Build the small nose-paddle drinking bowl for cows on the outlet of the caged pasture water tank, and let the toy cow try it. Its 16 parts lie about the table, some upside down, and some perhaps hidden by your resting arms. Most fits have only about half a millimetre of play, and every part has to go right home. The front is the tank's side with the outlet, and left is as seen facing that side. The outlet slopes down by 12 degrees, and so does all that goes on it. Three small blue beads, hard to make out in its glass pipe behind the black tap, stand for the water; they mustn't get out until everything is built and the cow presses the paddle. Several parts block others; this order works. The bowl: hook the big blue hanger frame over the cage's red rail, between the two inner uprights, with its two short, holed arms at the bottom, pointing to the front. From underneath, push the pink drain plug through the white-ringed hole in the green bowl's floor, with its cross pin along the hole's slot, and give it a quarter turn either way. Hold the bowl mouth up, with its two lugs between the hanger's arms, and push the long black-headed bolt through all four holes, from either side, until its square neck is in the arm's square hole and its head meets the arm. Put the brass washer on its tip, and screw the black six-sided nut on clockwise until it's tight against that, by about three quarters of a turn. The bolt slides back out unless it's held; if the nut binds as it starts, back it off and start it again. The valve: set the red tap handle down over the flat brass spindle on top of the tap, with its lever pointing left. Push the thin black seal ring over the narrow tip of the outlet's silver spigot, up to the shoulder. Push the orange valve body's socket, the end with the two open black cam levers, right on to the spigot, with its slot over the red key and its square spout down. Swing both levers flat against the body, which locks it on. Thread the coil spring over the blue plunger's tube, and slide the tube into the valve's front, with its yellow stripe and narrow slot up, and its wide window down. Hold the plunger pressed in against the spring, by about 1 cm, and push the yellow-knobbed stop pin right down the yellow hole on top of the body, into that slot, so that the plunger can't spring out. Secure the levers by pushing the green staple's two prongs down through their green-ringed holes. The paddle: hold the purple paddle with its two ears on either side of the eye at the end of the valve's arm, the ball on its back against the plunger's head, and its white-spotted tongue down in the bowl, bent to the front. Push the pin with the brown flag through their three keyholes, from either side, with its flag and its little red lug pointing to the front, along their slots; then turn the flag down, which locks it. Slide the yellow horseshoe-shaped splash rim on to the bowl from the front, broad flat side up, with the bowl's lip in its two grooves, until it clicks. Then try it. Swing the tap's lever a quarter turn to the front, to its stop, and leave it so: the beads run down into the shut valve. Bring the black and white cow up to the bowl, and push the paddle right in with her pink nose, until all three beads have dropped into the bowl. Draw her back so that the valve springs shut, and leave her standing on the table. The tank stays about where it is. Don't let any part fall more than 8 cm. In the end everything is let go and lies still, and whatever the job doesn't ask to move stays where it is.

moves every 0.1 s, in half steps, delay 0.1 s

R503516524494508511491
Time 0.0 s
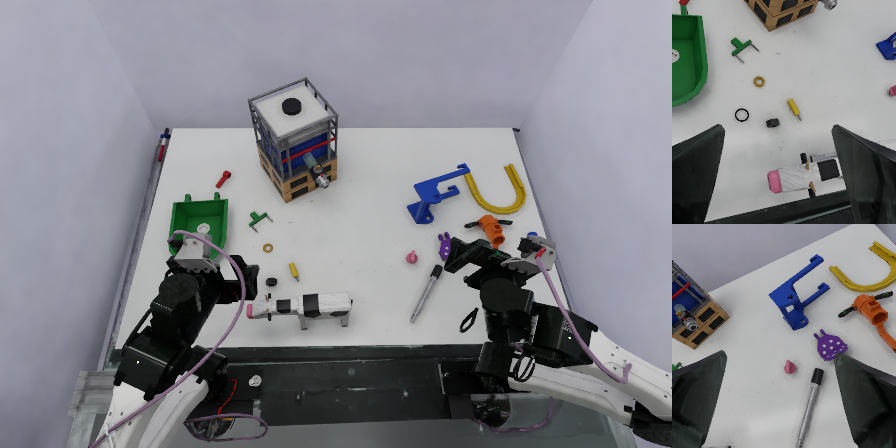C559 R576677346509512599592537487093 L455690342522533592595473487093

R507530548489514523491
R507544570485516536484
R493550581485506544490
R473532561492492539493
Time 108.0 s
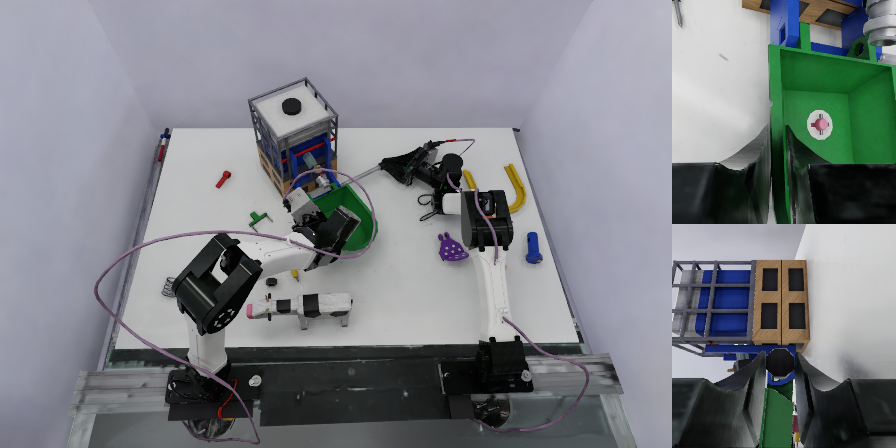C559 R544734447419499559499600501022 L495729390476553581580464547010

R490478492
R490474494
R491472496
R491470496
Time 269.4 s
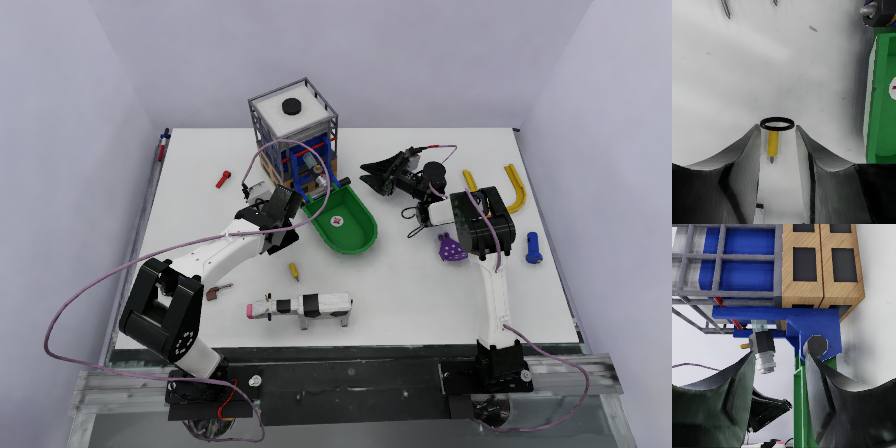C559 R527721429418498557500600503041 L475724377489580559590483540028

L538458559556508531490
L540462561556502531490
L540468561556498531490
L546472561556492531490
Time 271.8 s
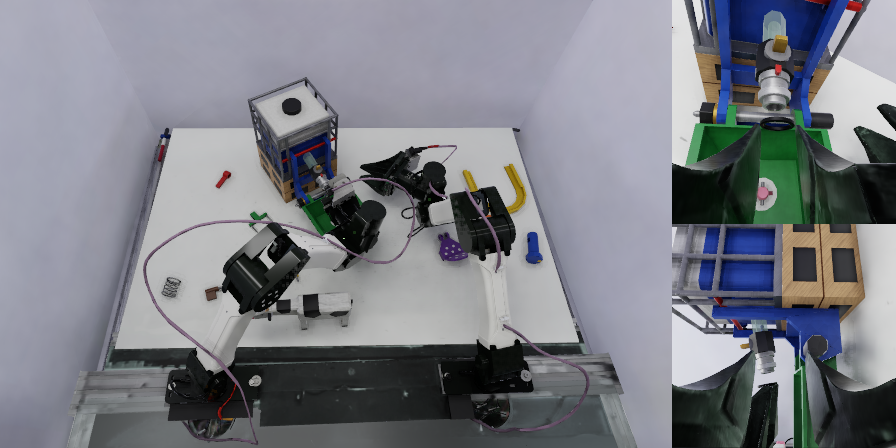C559 R527721429418498557500600503041 L505715406456507590587477544028

L495502505503496497490
L493502504503496497490
L495502503503496497490
L495504503
L497502503
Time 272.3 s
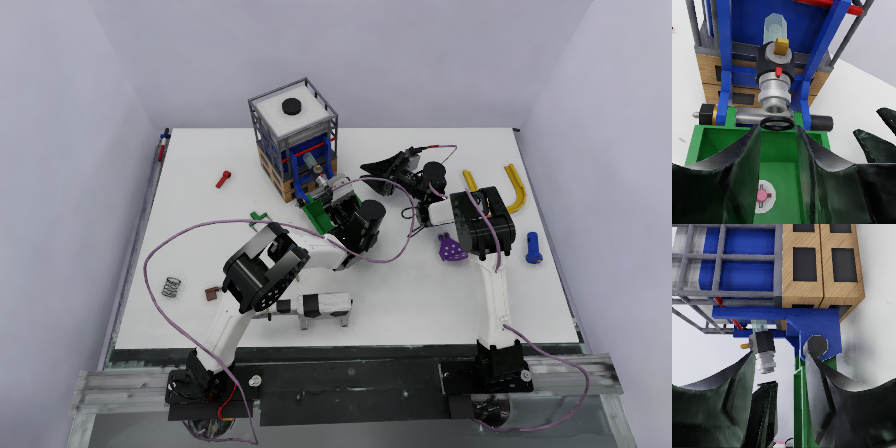C559 R527721429418498557500600503041 L504715407455507589586476545028

L498502500
hold
hold
hold
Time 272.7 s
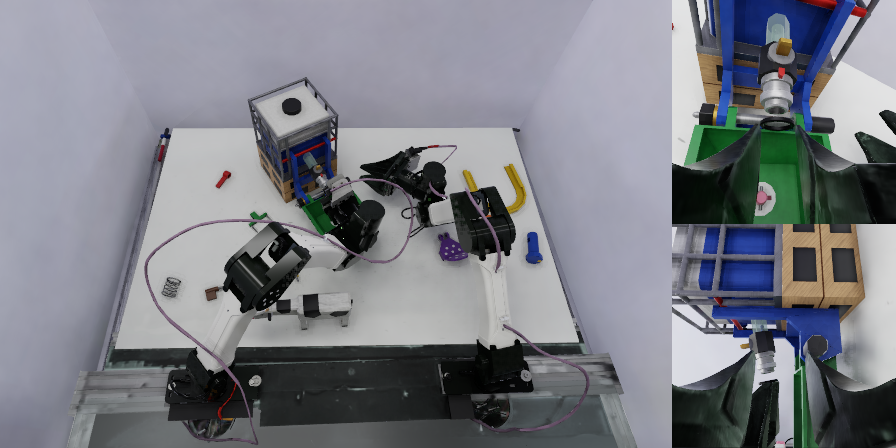C559 R527721429418498557500600503041 L504716407455506589585475546028

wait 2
L497500503
L493500508500498502490
L490500512
L491500514
L493500514
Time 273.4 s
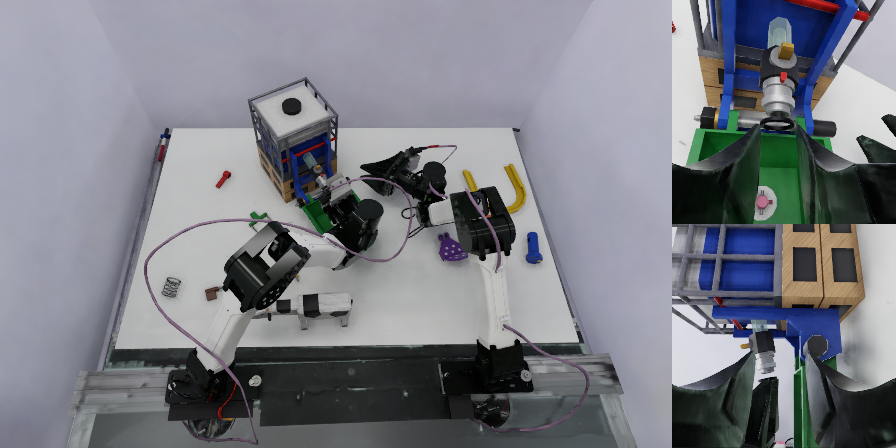C559 R527721429418498557500600503041 L502716408453506588585475547028

L498500511
L502498510
L502498510
L502498510
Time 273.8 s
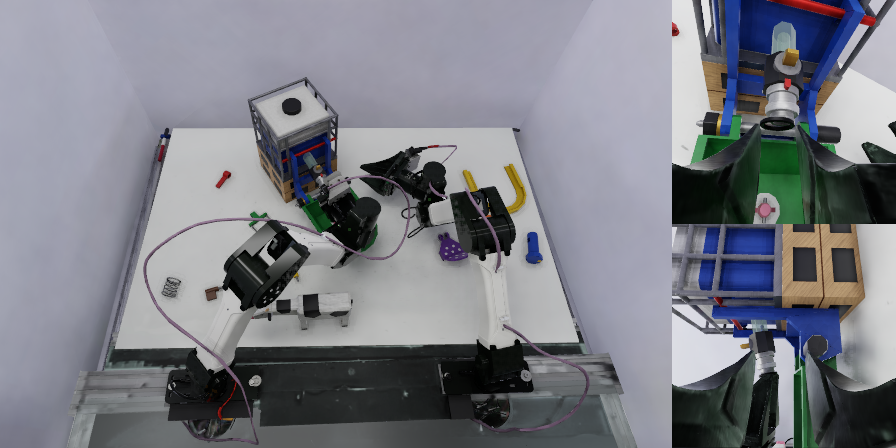C559 R527721429418498557500600503041 L501716409453506588585476547028

L502500510
L504500509
L504500509
L502500510
L502498510
L502498508
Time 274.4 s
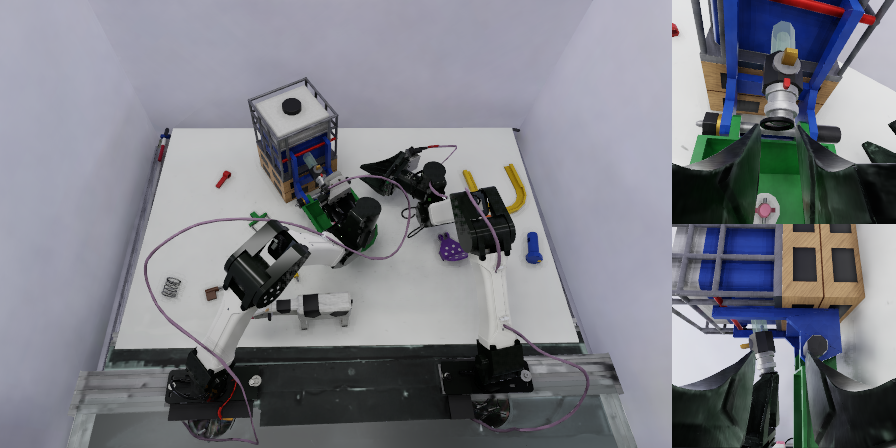C559 R527721429418498557500600503041 L502716409453506588585476547028

L501498506
L499498504
hold
L503502495
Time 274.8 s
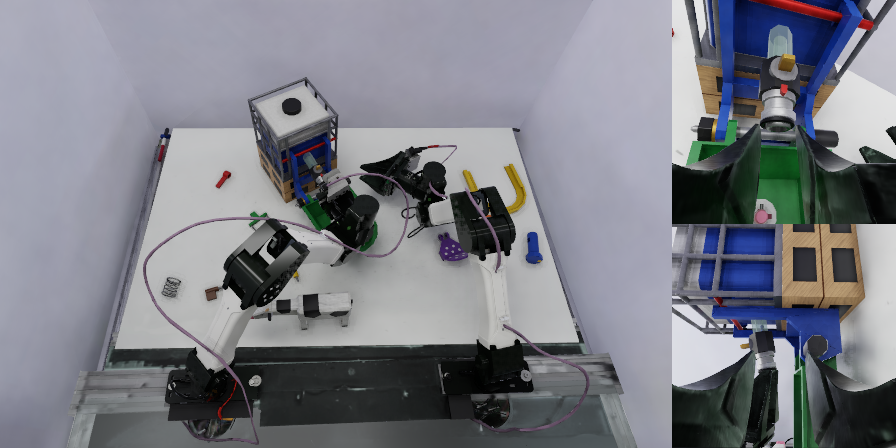C559 R527721429418498557500600503041 L501715411453506588585475546028

L505502495
L505502495
L503502495
L503502495
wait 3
L500500500500500502490
L502498502501502504490
L499496504
L495494505
L492494508502500500490
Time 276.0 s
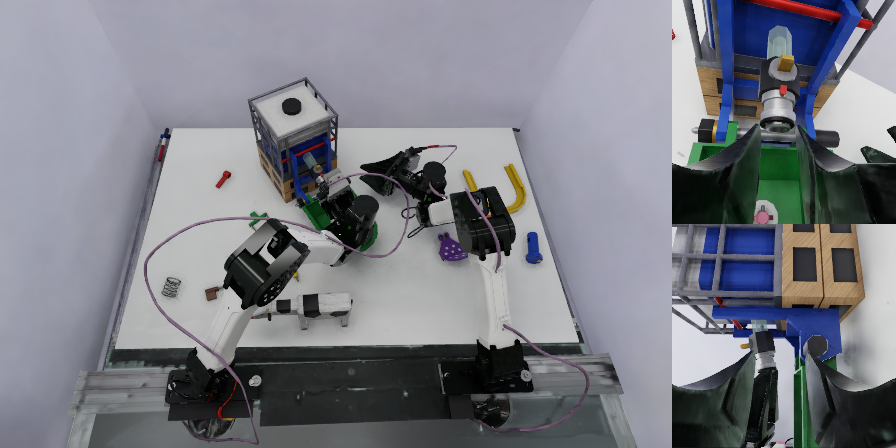C559 R527721429418498557500600503041 L501715411454505588586477546028

L492492508503498497490
L493492506
L493494506
L493494506
L493494506
L493494506
L493494506
L493494506
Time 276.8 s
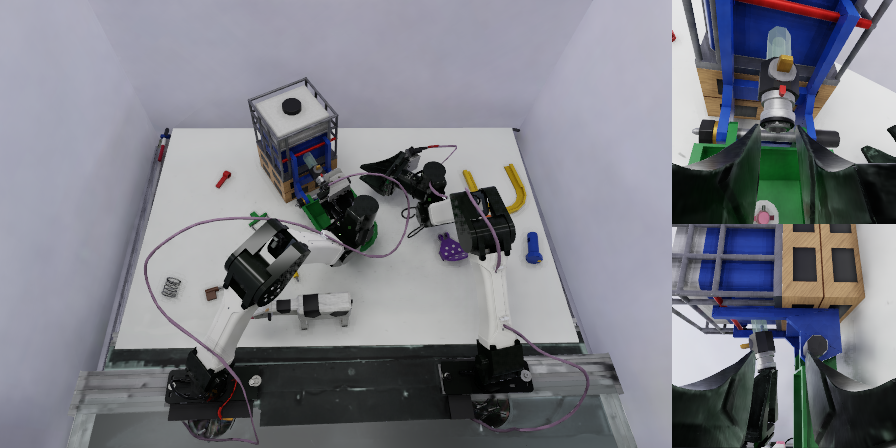C559 R527721429418498557500600503041 L501715411454505588586478546028

L495494505
L495494505
L495494505
L495494505
